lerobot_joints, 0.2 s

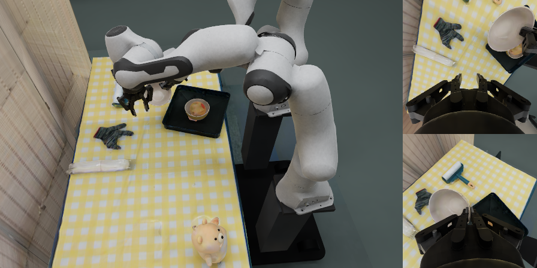R joints 30 -9 -16 -146 -50 140 61, 477 -199 210, 31 -39 -87, -80 -60 -1, 5. L joints -17 23 -11 -91 7 108 -9, 585 -20 266, -7 8 -99, -91 -42 3, 40. Camera 417 801 1142, -5 -61 -79, -100 8 0
{"right_j1.pos": 30.3, "right_j2.pos": -8.9, "right_j3.pos": -16.2, "right_j4.pos": -146.4, "right_j5.pos": -49.7, "right_j6.pos": 139.7, "right_j7.pos": 60.7, "right_grip.pos": 6, "left_j1.pos": -16.5, "left_j2.pos": 22.7, "left_j3.pos": -10.7, "left_j4.pos": -91.5, "left_j5.pos": 6.6, "left_j6.pos": 108.2, "left_j7.pos": -8.7, "left_grip.pos": 47}

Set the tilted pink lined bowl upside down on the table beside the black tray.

{"right_j1.pos": 33.0, "right_j2.pos": -3.4, "right_j3.pos": -9.4, "right_j4.pos": -144.8, "right_j5.pos": -64.6, "right_j6.pos": 135.2, "right_j7.pos": 81.9, "right_grip.pos": 0, "left_j1.pos": -15.4, "left_j2.pos": 23.8, "left_j3.pos": -11.5, "left_j4.pos": -89.6, "left_j5.pos": 4.0, "left_j6.pos": 106.2, "left_j7.pos": -5.6, "left_grip.pos": 47}
